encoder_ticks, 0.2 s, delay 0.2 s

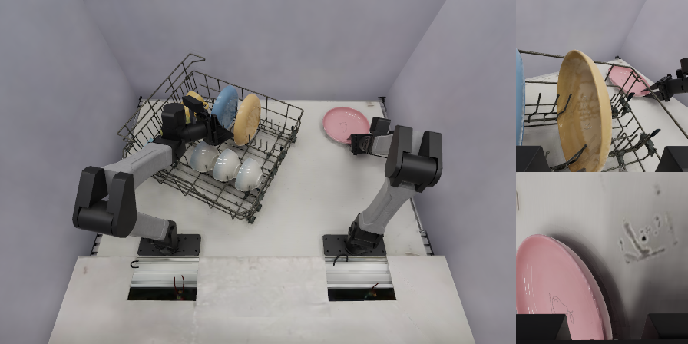R joints -15 104 47 9 -3 76, 419 -360 20, 65 -11 -75, -76 -6 -65, 19. L joints -11 79 42 16 42 -8, 337 116 176, 55 -79 -27, -70 -61 37, 32. Camera -191 10 855, 49 0 -87, 0 -100 0
1882,3236,2583,2148,2010,2911,19,1918,2944,2527,2226,2528,1958,32

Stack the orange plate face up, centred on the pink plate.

1883,3190,2570,2096,2017,2906,19,1860,3029,2568,2299,2463,1929,32
